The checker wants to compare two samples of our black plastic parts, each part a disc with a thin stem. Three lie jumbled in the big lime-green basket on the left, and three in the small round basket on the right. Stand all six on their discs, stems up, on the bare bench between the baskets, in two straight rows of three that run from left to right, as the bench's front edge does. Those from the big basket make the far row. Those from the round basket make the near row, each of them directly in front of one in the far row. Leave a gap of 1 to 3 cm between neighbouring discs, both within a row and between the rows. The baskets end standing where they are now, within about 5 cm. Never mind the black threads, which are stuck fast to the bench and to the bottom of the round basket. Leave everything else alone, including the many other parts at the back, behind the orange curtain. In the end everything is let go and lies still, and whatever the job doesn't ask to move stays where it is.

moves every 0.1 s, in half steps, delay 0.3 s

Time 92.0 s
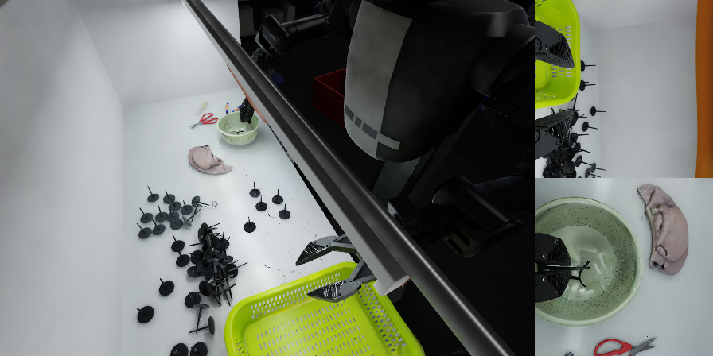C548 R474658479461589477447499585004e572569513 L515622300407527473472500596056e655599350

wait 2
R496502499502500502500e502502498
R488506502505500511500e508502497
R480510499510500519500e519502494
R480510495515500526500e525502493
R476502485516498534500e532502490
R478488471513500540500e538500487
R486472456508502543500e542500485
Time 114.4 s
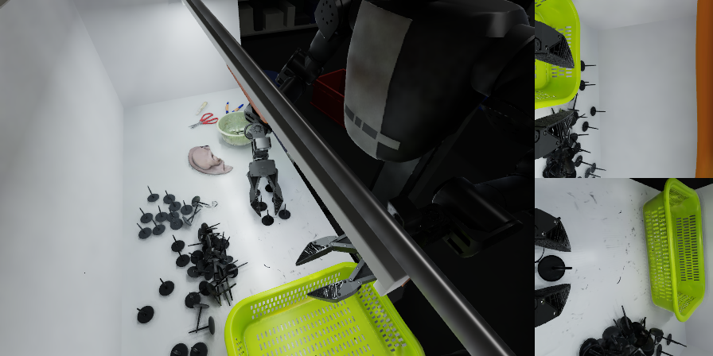C548 R501664363513560421401501484043e538604485 L515622300407527473472500596056e655599350

hold
R499488506
R498480514
R496476518
R496476518
R498476518
R497476520
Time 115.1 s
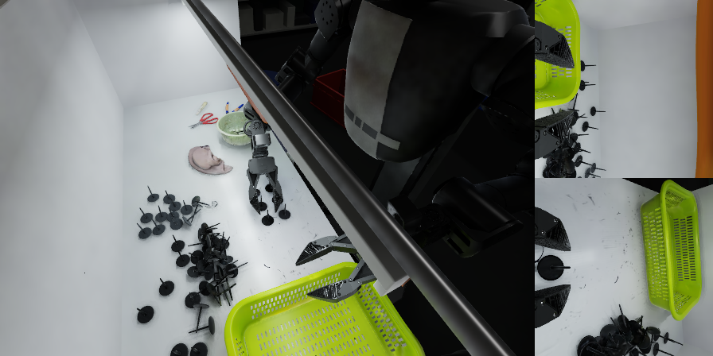C548 R501661364513560421401500484044e538603486 L515622300407527473472500596056e655599350

R498486514
R499496506
hold
hold
hold
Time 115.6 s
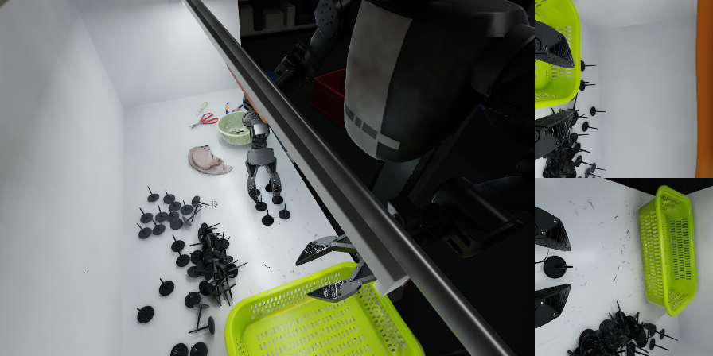C548 R500656368513560421401500484044e538601490 L515622300407527473472500596056e655599350

hold
R503496510492502499500
R507494521486504498500
R508502531486508498500
R508502531486508498500
R510502532486508496500
